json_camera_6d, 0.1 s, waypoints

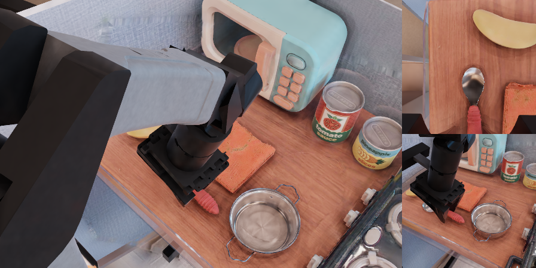R -13 90 646, -27 39 88, 69 -56 45, 37. Camera 593, 0 -58 -81
{"arm": {"position": [-0.013, 0.090, 0.646], "rotation": [-0.669, -0.734, 0.121, 0.694, -0.558, 0.454], "gripper": 0.037}}

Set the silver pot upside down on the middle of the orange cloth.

{"arm": {"position": [-0.008, 0.066, 0.626], "rotation": [-0.685, -0.720, 0.111, 0.683, -0.583, 0.441], "gripper": 0.038}}
